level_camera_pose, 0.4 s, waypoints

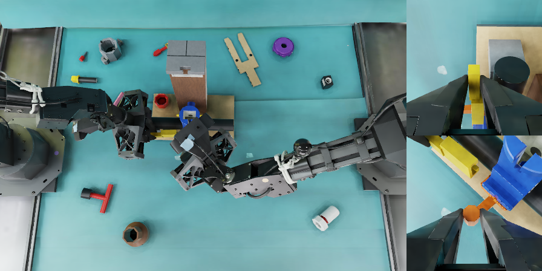R -49 714 165, -47 73 50, 74 2 67, 13. L -142 718 201, 30 95 0, 2 0 100, 9. Camera 784, -2 96 26, 100 2 0
R488678291453573550574502567013 L464680300530595500502500600009

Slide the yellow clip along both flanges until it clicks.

R488678291453573550574502567000 L467680300520598499503500600000
